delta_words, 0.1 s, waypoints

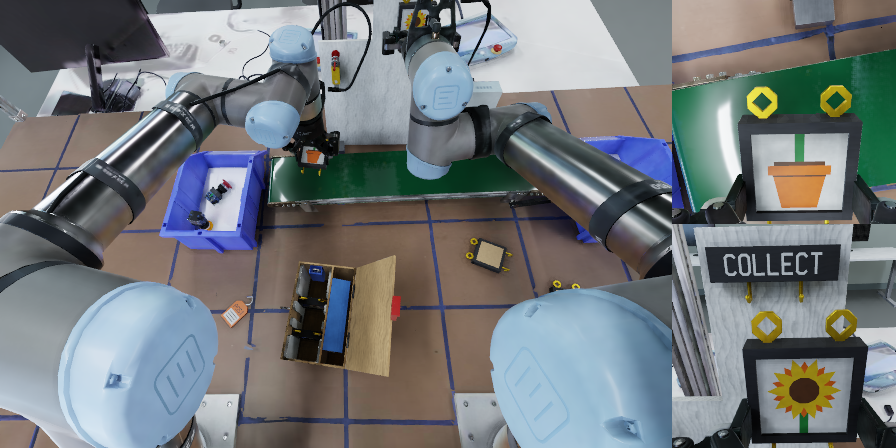R 137 427 625, 3 37 93, 100 0 -3, 72. L -96 644 476, -1 100 0, 99 1 -16, 72. Camera 814, -5 91 41, 100 6 0

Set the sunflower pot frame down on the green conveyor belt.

R left 20 away 36 tipaway 1 close 12 L left 30 down 65 near 15 tipnear 8 cw 1 close 13
